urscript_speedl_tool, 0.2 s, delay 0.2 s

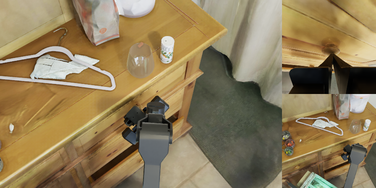R -2 1123 608, -25 57 78, 67 -48 57, 0. Camera 950, 0 85 52, 100 0 0

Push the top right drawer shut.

speedl(in_tool([-0.032, -0.013, -0.108, 0.04, -0.05, 0.02]), a=5)
rq_move(156)
